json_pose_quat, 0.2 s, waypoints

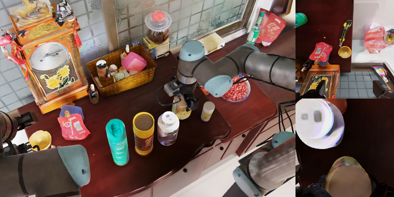R 365 -170 139, 0 0 -100, 100 6 0, 81. L 381 402 427, 47 0 -88, 1 100 0, 87. Camera -98 252 1118, 47 -27 -84, -49 -87 0
{"right": {"position": [0.365, -0.170, 0.139], "rotation": [0.001, 0.686, 0.727, 0.000], "gripper": 0.081}, "left": {"position": [0.381, 0.402, 0.427], "rotation": [0.242, 0.005, 0.970, 0.000], "gripper": 0.087}}

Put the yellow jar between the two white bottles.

{"right": {"position": [0.313, -0.181, 0.100], "rotation": [0.001, 0.625, 0.781, 0.000], "gripper": 0.041}}
